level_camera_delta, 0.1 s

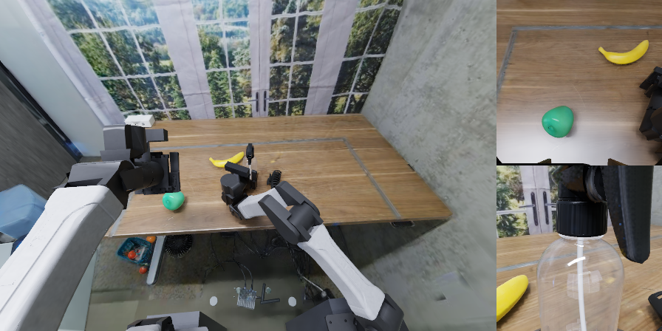R 7 622 551, 43 0 90, 90 -2 -43, 59. L -231 419 320, -6 70 71, 100 1 7, 60. Camera 637, 0 72 69, 100 0 0

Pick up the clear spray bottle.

R501493496496500497459 L500500500500500500501
